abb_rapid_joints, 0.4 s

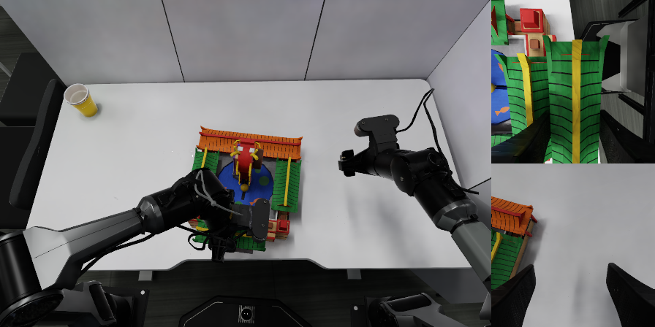R joints 14 75 -51 -4 39 4, 322 -248 203, 52 9 -85, 17 -98 1, 71. L joints -57 91 -65 -6 65 43, 151 42 163, -8 -11 -99, -99 12 7, 48. Camera 2 -5 852, 42 2 -91, 1 -100 -2
T_ROB_R: MoveAbsJ [13.7,75.4,-51.0,-3.8,38.7,3.8], vmax, fine, tool0;
T_ROB_R: g_MoveTo 71.5;
T_ROB_L: MoveAbsJ [-56.8,90.7,-65.0,-6.3,64.8,43.5], vmax, fine, tool0;
T_ROB_L: g_MoveTo 48.0;

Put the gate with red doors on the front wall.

T_ROB_R: g_MoveTo 72.1;
T_ROB_L: MoveAbsJ [-56.0,90.2,-65.6,-6.5,61.4,43.7], vmax, fine, tool0;
T_ROB_L: g_MoveTo 4.6;
